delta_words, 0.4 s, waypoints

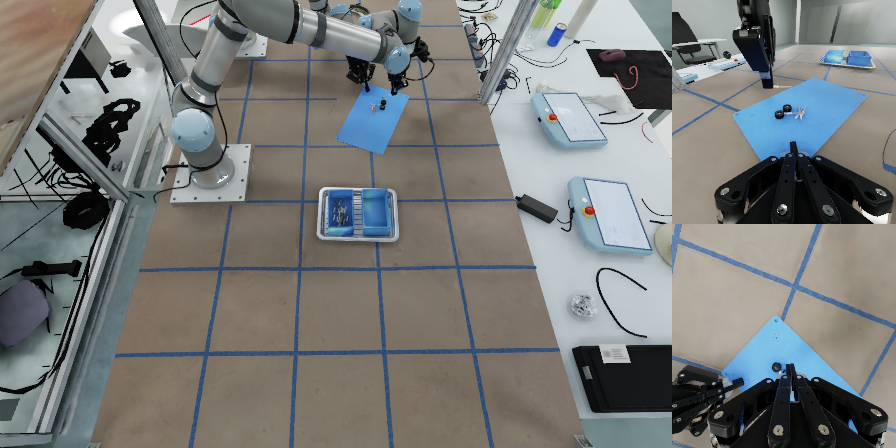R 221 919 1071, 0 100 0, 36 0 -93, 4. L 127 977 1155, 36 56 -75, -90 0 -43, 0. Camera 993, 0 88 48, 100 0 0

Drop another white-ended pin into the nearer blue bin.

R right 5 up 8 near 169 cw 24 tipleft 1 close 4 L left 1 down 2 away 1 tipaway 0
